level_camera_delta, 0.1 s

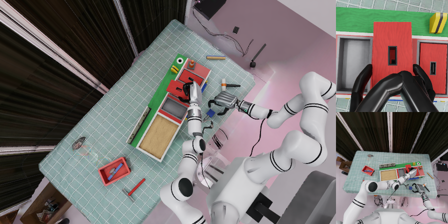R 245 1078 175, -51 68 -53, -73 -1 69, 52, tips -26 86 129, -44 127 153, -31 77 82, -45 76 74, -65 69 67. L 66 963 251, -34 92 21, 45 -3 89, 63, tips 24 85 130, 45 137 147, 39 79 96, 49 70 65, 58 73 48. Camera 1123, -1 99 15, 100 1 0

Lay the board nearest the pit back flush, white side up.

R500500500500500500507t500501499i500500500l500500500 L493470509500490486454i500500500r500500500
